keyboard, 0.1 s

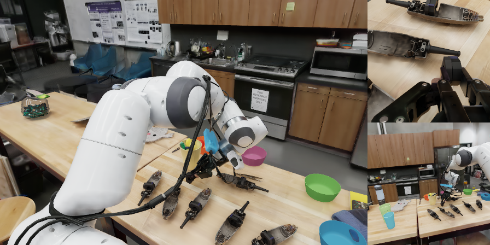R 9 619 800, -77 64 2, 3 0 100, 20. Camera 676, -2 43 90, 100 4 0

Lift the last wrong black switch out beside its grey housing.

> f5 x20
